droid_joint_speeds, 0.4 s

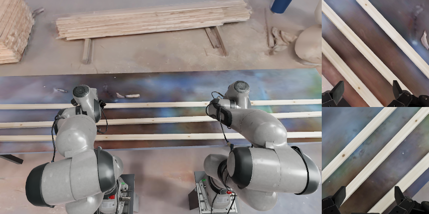R joints -15 -28 5 -164 -2 150 37, 396 -394 209, 23 -11 -97, -72 -69 -10, 89. L joints 26 -29 -16 -163 -6 149 -33, 393 396 216, 23 13 -97, 72 -69 8, 89. Camera -175 22 1178, 53 -2 -85, -4 -100 0

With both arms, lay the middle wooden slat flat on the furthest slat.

[-0.15, 0.41, 0.13, 0.15, -0.04, 0.11, 0.44, 0.00, 0.25, 0.41, -0.20, 0.14, 0.10, 0.12, -0.47, 0.00]
